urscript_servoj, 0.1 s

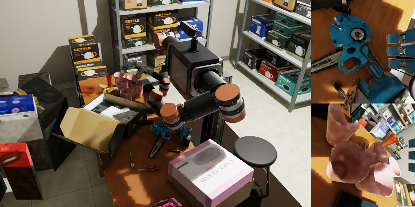R joints 92 -79 18 96 -97 -128 -71, 280 -470 174, 54 1 -84, -2 100 0, 141, tips -101 -34 149, -164 -200 127, -135 -219 125, -105 -237 123. L joints -155 -100 -5 70 52 77 86, 157 109 94, 31 13 -94, -52 -80 -28, 70, tips -101 56 141, -116 142 143, -86 155 141, -58 168 137. Camera 786 1472 1305, -28 -78 -56, -94 34 0
servoj([1.6087, -1.3773, 0.3217, 1.6783, -1.6877, -2.2410, -1.2472]) # right
rq_move(1) # right
set_thumb([-0.101, -0.034, 0.149]) # right
set_index([-0.164, -0.200, 0.127]) # right
set_middle([-0.135, -0.219, 0.125]) # right
set_ring([-0.105, -0.237, 0.123]) # right
servoj([-2.7123, -1.7504, -0.0896, 1.2254, 0.9095, 1.3520, 1.5009]) # left
rq_move(133) # left
set_thumb([-0.101, 0.056, 0.141]) # left
set_index([-0.116, 0.142, 0.143]) # left
set_middle([-0.086, 0.155, 0.141]) # left
set_ring([-0.058, 0.168, 0.137]) # left

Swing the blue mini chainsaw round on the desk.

set_thumb([-0.102, -0.034, 0.149]) # right
servoj([-2.7064, -1.7564, -0.0894, 1.2271, 0.9164, 1.3576, 1.5004]) # left
rq_move(130) # left
set_thumb([-0.102, 0.057, 0.140]) # left
set_middle([-0.086, 0.154, 0.141]) # left
set_ring([-0.058, 0.168, 0.138]) # left
